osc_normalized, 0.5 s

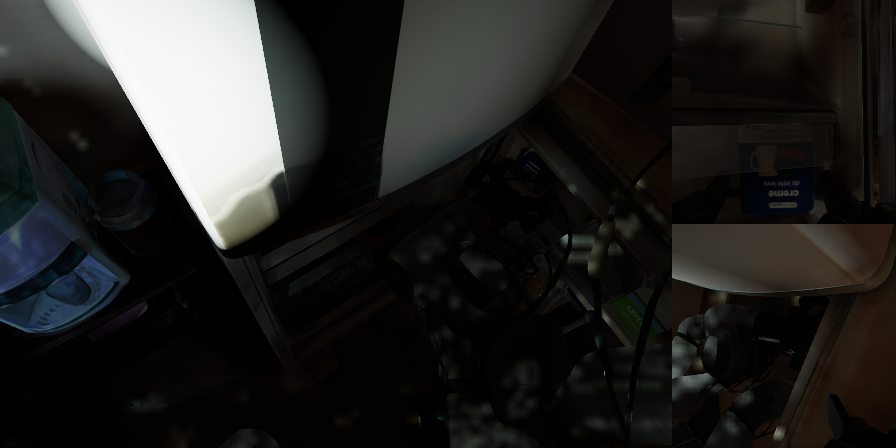R 276 -456 499, -14 64 -75, 42 -65 -63, 89. L 319 -411 294, 36 -91 -18, 93 37 1, 80. Camera 16 62 906, 46 -16 -87, -33 -95 0

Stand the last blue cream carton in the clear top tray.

[0.000, 0.000, 0.000, 0.000, 0.000, 0.000, -1.00, 0.004, -0.071, 0.002, -0.010, 0.009, -0.003, -0.79]
